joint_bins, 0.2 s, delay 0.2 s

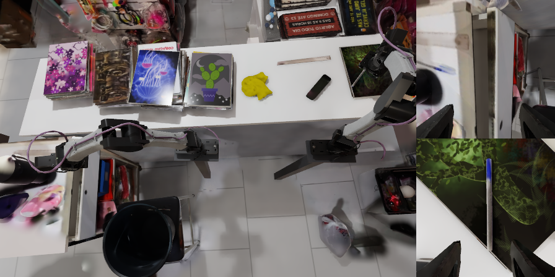R joints -21 92 64 -36 8 16, 346 -466 128, 35 -29 -89, -63 -78 0, 40. L joints 104 129 106 -43 18 98, -78 836 96, 20 45 -87, 9 -89 -44, 55. Camera -250 195 1048, 27 6 -96, 2 -100 -5

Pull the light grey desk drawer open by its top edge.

128 128 128 128 128 128 113 122 140 125 146 111 121 115
